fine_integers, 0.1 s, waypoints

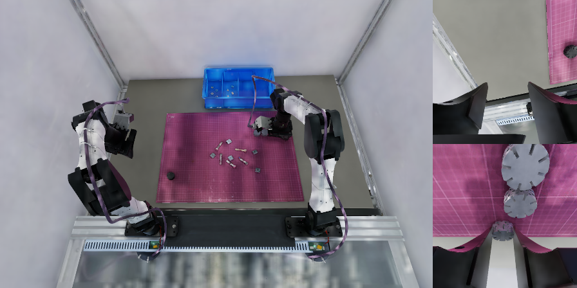R 401 -251 16, -2 0 -100, 100 -2 -2, 30. L 258 418 146, 23 -8 -97, -26 -97 2, 62. Camera -156 14 957, 48 4 -88, 1 -100 -4
40055,-25119,1634,-22341,-21908,280,3016,25790,41808,14571,30437,-3996,3750,6179

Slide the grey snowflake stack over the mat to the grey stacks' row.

41380,-25707,1734,-21864,-22383,97,2384,25776,41820,14511,30463,-4037,3743,6232
